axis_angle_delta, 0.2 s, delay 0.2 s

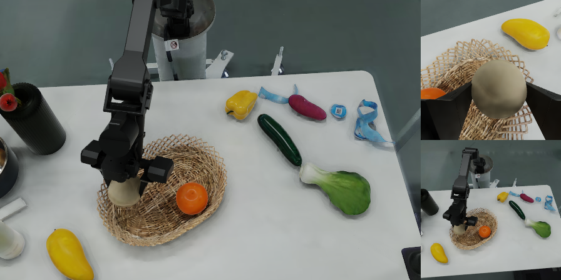R 546 -148 110, 51 -19 -84, -37 -93 -1, 62. Camera 892 -9 968, -46 6 -89, 11 99 1

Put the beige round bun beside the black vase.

position: -11.4 -6.0 -0.2; rotation: 0.06 0.21 -0.98 11.0; gripper: 2.2
